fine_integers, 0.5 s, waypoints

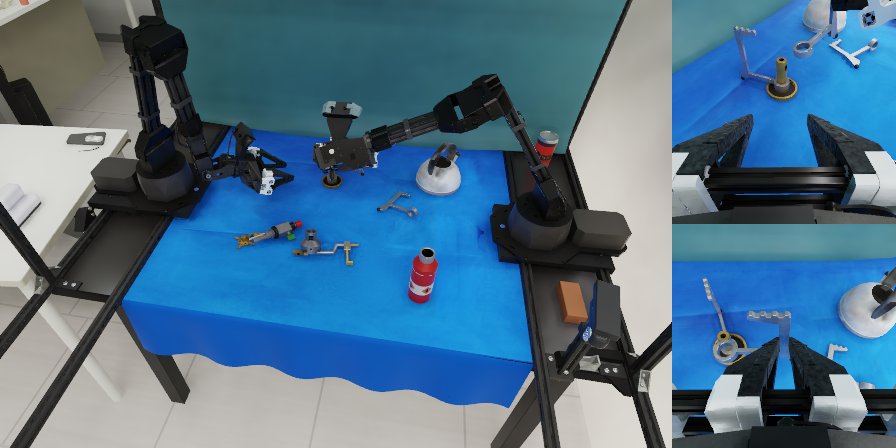R 89 -17 139, 83 -21 -52, -17 -98 13, 9. L 67 162 84, 53 -80 -30, -83 -55 0, 55. Camera -819 -128 792, 70 13 -70, 17 -99 -1
8862,-1720,13904,25747,-1215,14243,940,6734,16217,8374,19042,-10204,13948,5503

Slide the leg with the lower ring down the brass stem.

10481,-920,13057,24810,-3846,15698,0,6716,16216,8362,19045,-10210,13938,5502
